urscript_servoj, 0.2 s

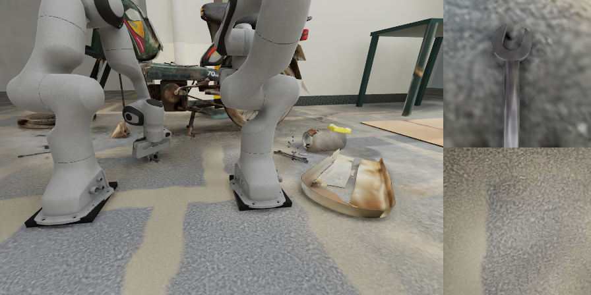R joints -1 -38 -1 -159 0 120 45, 329 -306 312, -1 1 -100, -2 -100 -1, 78. L joints -13 23 -8 -152 88 164 -111, 301 133 12, 16 17 -97, 75 -66 0, 26. Camera -646 -98 403, 93 -11 -35, -12 -99 0
servoj([-0.0113, -0.6672, -0.0103, -2.7723, 0.0044, 2.1001, 0.7823]) # right
rq_move(0) # right
servoj([-0.2332, 0.3954, -0.1462, -2.6485, 1.5327, 2.8671, -1.9437]) # left
rq_move(169) # left

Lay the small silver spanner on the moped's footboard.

servoj([-0.2300, 0.3786, -0.1485, -2.6608, 1.5130, 2.8676, -1.9238]) # left
rq_move(182) # left
